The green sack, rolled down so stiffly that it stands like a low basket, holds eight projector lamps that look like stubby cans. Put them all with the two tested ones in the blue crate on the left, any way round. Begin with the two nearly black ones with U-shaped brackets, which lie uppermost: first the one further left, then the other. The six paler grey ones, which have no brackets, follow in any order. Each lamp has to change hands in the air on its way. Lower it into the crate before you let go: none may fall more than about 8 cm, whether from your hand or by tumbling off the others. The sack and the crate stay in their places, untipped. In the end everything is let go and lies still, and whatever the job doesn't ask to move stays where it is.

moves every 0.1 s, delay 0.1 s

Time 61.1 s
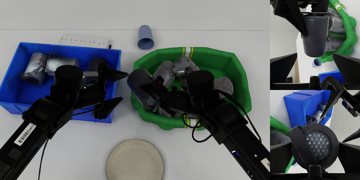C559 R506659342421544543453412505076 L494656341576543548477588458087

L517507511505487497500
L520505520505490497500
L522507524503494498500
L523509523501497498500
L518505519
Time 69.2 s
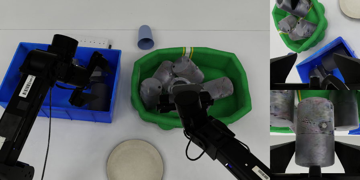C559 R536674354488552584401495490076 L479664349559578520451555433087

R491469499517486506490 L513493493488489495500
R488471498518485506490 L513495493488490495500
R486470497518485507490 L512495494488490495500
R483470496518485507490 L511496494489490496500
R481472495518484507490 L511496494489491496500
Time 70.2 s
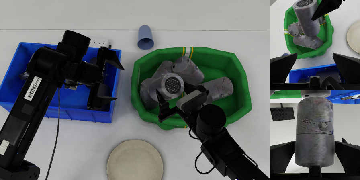C559 R521659351444509582417492444076 L491653344566573518478541412087

R475481492515484508490 L507499495495497500500
R481484492512488507490 L505500496496498501500
R485484492509492505490 L503502498496498502500
R487485493507495504490 L501504499497499502500
R488487494506496503490 L500505499498499502500
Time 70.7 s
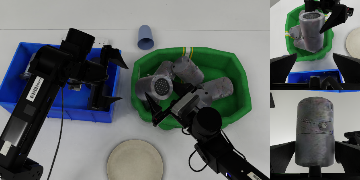C559 R512656349431496572428495431076 L494650343567572516480539410087

R490488495505496503490 L500504499498499502500
R491487495505497503490 L501504499498499502500
R492487495505497504490 L500504499498499502500
R492486495505497504490 L500505500498499502500
R493487496505497503490 L500505500498498502500
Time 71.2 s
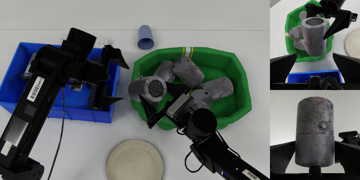C559 R507656348428493570431496428076 L495650342568572516480539410087

R496488496504498503490 L500505500498499502500
R498488497504499503490 L499506500498499502500
R499488497503499502490 L498506501498499502500
R499489497503499502490 L498506501498499502500
R500490498503499502490 L498506500498499502500
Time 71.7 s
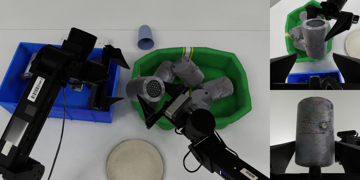C559 R506655347428492569431496427076 L495650342567572516480538410087

R500490498503499502490 L498504501
R500491498502499502490 L499503500
R500494499 L499502500
R500497499
hold
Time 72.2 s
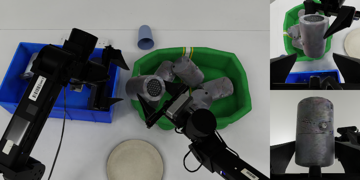C559 R506653347427489568432496427076 L495651342566573515481537409087

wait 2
L508507503501499500500
L515515505501498500500
L522518507
L522517508
L520515508
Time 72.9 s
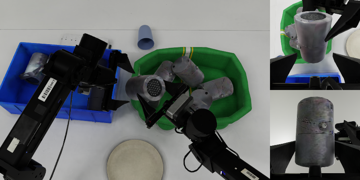C559 R506653347427489568432496427076 L501658344565574516482536409087

L518516507
L515513506
L513510505
L508505504
L505502502
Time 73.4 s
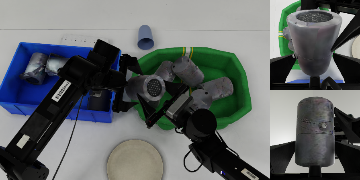C559 R506653347427489568432496427076 L506664346565574517482537409087

L502501501501500500460
L502501501500500500460
L502500501500500500460
L502500500500500500460
R500500500501500500514 L502500500500500500460
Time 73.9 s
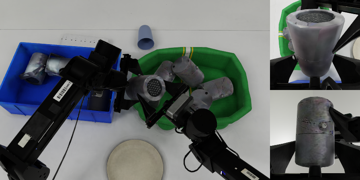C559 R506653347427489568432496427076 L507664346565574517482537409076

R500500500501500500514
R510504490500500500512 L490499505502501500490
R519516482497500498500 L478495509503503499490
R524520477496500497500 L469494513506506501490
R524519476496499497500 L467493514509509503490
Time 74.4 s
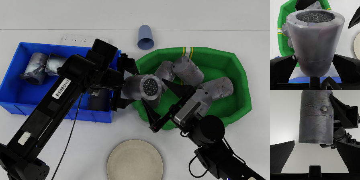C559 R513651341428485568432498427087 L499666350563576518481538409076

R526521483493500496500 L470493513511513505490
R527523491490500495500 L472497512512516506490
R528528499485501491500 L471500512512516508490
R527530502482501489500 L471499513512516508490
R526530504482501489500 L471499513512516509490
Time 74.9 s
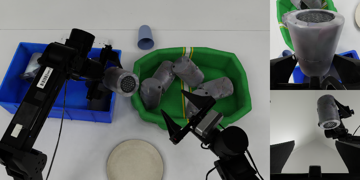C559 R527656336429498571430495429087 L485666357557580519459548423076

R526529504484500490500 L469501513512516510490
R525527503486500490500 L469503512512517510490
R524525502487499491500 L470504512512517510490
R523523502488499492500 L470505511512517510490
R522523502489500492500 L471506510512517511490
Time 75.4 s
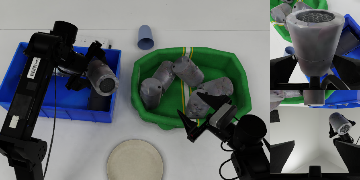C559 R540664339432519571427492432087 L469669363549585521435551444076

R520522502490500493500 L472508509512517511490
R520521501490500493500 L473509508512517511490
R519520501491499493500 L474511507511517511490
R518519500491499494500 L475511506512517511490
R517519500491499494500 L477511504512517511490
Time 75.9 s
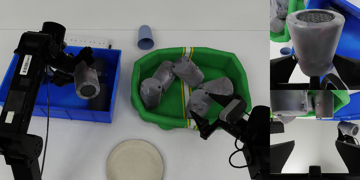C559 R550671341436534569425493434087 L455677367538590522416544469076

R516517500491500494500 L478512504513517511490
R515516499492500494500 L480516503513518511490
R514516499492500495500 L482518503512518511490
R513516498492499495500 L485522503511516509490
R511515498492499495500 L487524502510514508490
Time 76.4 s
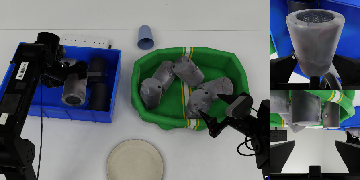C559 R558675342441545567423494437087 L446688367529592526405530497076

R506511497494499497500 L492513503507509504490
R505510497495500498500 L495511504506505502490
R506510498495500498500 L497512503505503500490
R506510498495500497500 L496515501503502500490
R504509497495500498500 L497507503503502500490
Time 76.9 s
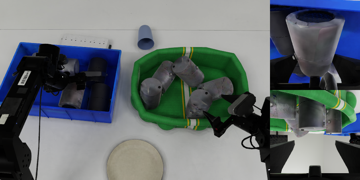C559 R562678343444551565423496437087 L442699366526593527404526506076

R503508497496500499500 L498503504503501499490
R502508497496500500500 L500504503503501499490
R502508497496500500500 L500505501
R502507497497500500500 L500504502
R502507497497500500500 L500502502503501499490
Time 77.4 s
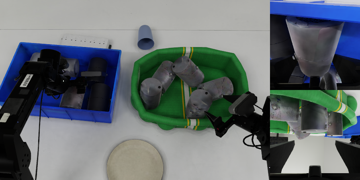C559 R563678342445553565422496437087 L442704366526593527403525507076

R502507496497500500500 L500501502503501499490
R501508496496500500500 L500501502
R501508496496500500500 L500500503503500499490
R500507497497500500500 L500497503
R500506497 L499496502
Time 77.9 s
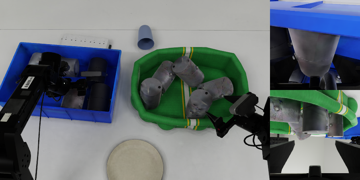C559 R564679342446554565422496437087 L442706367526592528403525508076

R500506497 L499496501
R499506497497500501500 L499496501
R499506497497500501500 L499496501
R499504498 L500496501
R500502499 L500496501
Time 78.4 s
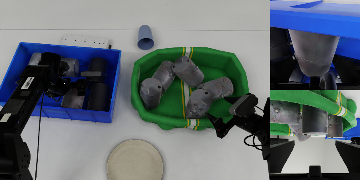C559 R564680342445555563422495437087 L441706367526592529403525507076

L501497501
L501498501
L501498501
hold
hold
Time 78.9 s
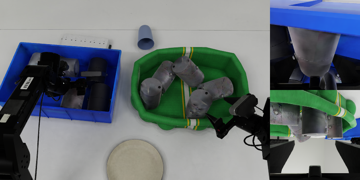C559 R564680342445555563422495437087 L441706367527592529404525508076

hold
R497506502 L500499500500500500514
R494512505 L500499500500500500512
R488516513 L500500500500500500511
R485515520 L499503499
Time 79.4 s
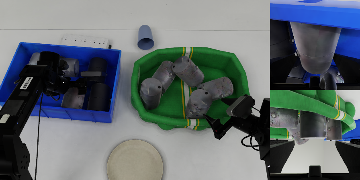C559 R561685343444555562423494436087 L442704367528591531404526508087

R486512521 L495492494
R488510520 L491480489498500500500
R489509518 L488469486
R490508516 L489466485
R493506513 L501472482496501501500
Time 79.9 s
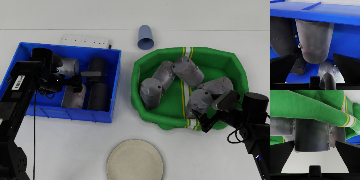C559 R555691351444556562423494436087 L438694364528591531404526508087

R494505510 L511476481493502501500
R497502507 L522481480496508499500
R499500504 L526485481501513498500
R501499502501501500460 L529485482504516497500
R500499502501500500460 L530483484506517497500
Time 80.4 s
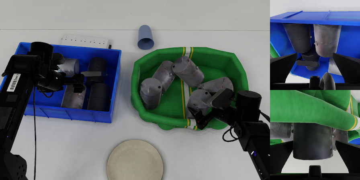C559 R553692353445555563422494437075 L447683357533590527406528521087

R499499501500500500460 L530483484506515497500
R499499501500500500460 L530483484506514498500
R494488504501500500460 L530481484507513498500
R490477508 L529481485507513497500
R483467508499499503490 L529479486508512497500
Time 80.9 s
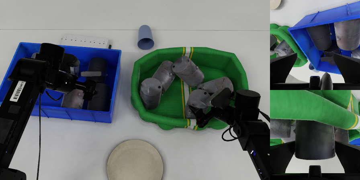C559 R552691354445557562422493437075 L460675351543586528415528544087

R481462507497499506490 L530479487508512497500
R478465501491499511490 L530478488508511498500
R477469497487499515490 L529478488508511498500
R474472494486498518490 L528479487508510498500
R473473492486497519490 L527479487508510498500
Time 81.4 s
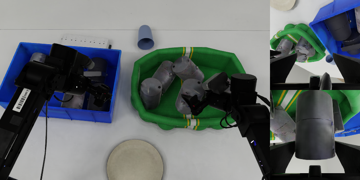C559 R542677355436556553425473439075 L473665345551581530425524562087

R472474492486497519490 L526480489508509498500
R471474493486498519490 L525482490508509498500
R469474495487498519490 L523484491507507499500
R469474496487498519490 L521484492506506499500
R468474498487497520490 L518487493505504500500
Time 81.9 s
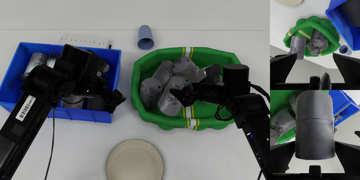C559 R527667352421547539439438450075 L486655340558575532436518575087

R468474500488497520490 L516490494503503500500
R469475501490497519490 L513494496502502501500
R473477501492498517490 L510496497
R478479501494498514490 L507499497
R482482500496498511490 L505500498
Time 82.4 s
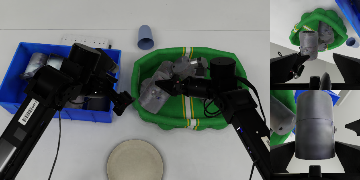C559 R516661352411534531456419462075 L491651338560573532439515578087

R485485499498498508490 L504501499
R487485499501498506490 L503502500
R490487499501498504490 L502502500
R491488499501499504490 L502502500
R492488499502499504490 L502502500
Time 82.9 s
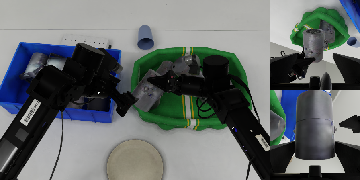C559 R510659352409529529462414466075 L492650338560573532439515578087

R491488500502499503490 L502502500
R492490500502499503490 L502502500
R495491500502500502490 L502503501
R498491501503500502490 L501503501
R500493501503500501490 L500503501
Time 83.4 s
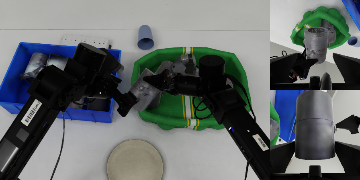C559 R507657352408527528464413467075 L493650337560573532439516578087

R500493501503500501490 L500503501
R500493501503500501490 L500503501
R500493501503500501490 L500503501
R500494501 L500502501
R500495500
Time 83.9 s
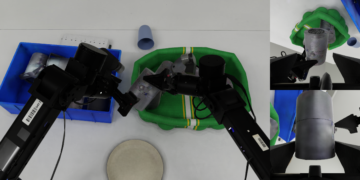C559 R507656352408526528465413466075 L493650338559574532438516577087

R500496500
R500497500
hold
hold
hold
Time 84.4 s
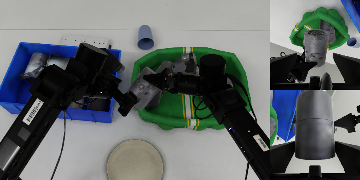C559 R507655352408526528465413465075 L493651338559574532438516577087

L505509504501501499500
L510518508502501498500
L516521511502501498500
L520517512502500497500
L520515512502500498500
L518517511
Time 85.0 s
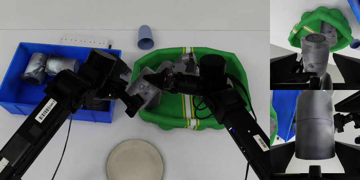C559 R507655352408526528465413465075 L500661342560574532439516578087

L513512509
L511509507
L506504505
L503502503
L501500502501500499460
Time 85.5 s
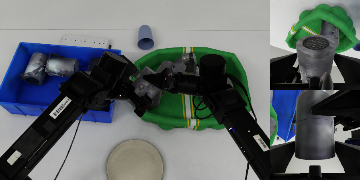C559 R507655352408526528465413465075 L504665344560573532439516578087

L501500502501500499460
L501499501501500499460
L501498501500500499460
R500500499500499500514 L501499501500500499460
R500500499500499500514
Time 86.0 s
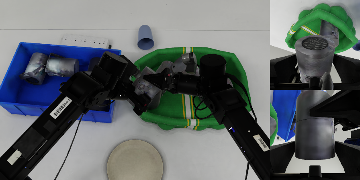C559 R508655352408526529465413465076 L504665344560573533439515578076

R513498495500499500512 L487498502502500499490
R526499492 L473497504503499500490
R535497488 L462498507506497502490
R535500487497500498500 L462496509509496503490
R527509493499499492500 L465496509510494505490
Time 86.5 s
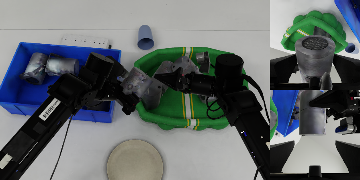C559 R519650348407523529467414462088 L491667345556574537435512575076

R520513499503498486500 L464496511511492507490
R514517504505496481500 L463496512511489508490
R513520507506497479500 L462496512511488509490
R513523509506497478500 L463497512510487509490
R515522511506497478500 L462497512510486509490
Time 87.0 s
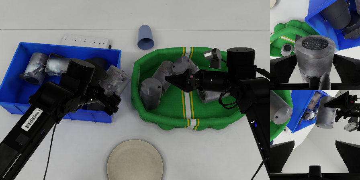C559 R525652350413541528450428451088 L474669349538576553423494563076

R516523513505497477500 L461497512509485508490
R516523513505497477500 L461497512509485508490
R516523513505497478500 L461497512508484507490
R516523513504497479500 L461497512508484507490
R515522514503497479500 L461497512507483507490
